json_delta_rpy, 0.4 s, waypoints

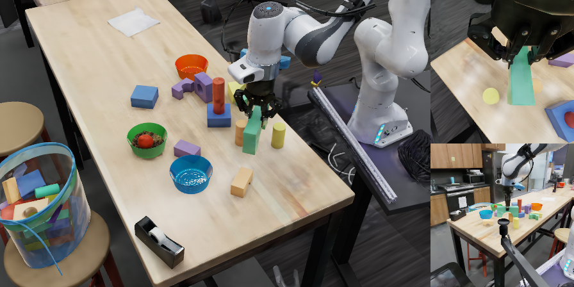R 455 87 128, 2 0 -100, 82 -58 2, 31. Camera 865 1011 986, -22 -69 -69, -96 30 0

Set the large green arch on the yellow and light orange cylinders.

{"arm": {"position": {"x": 0.8, "y": -8.7, "z": 55.8}, "rotation": {"roll": -0.1, "pitch": 1.4, "yaw": -29.8}, "grip": 0.00}}
